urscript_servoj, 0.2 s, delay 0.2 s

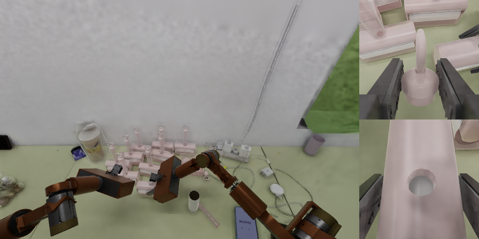R joints 162 -94 -113 -60 51 70 -46, 631 125 69, 7 70 -71, 100 -9 1, 45. L joints 36 75 -43 -121 -8 99 -53, 613 217 155, 58 -19 -79, -31 -95 0, 21. Base. Camera 253 -2 733, 78 1 -62, 1 -100 -1
servoj([2.8302, -1.6471, -1.9791, -1.0502, 0.8949, 1.2178, -0.7994]) # right
rq_move(117) # right
servoj([0.6334, 1.3062, -0.7573, -2.1131, -0.1311, 1.7300, -0.9181]) # left
rq_move(193) # left
set_base([0.000, 0.000, 0.0000])

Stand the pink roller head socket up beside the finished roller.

servoj([2.8585, -1.6695, -1.8994, -0.9220, 0.9188, 1.2480, -0.9807]) # right
rq_move(129) # right
rq_move(203) # left
set_base([0.000, 0.000, -0.0001])
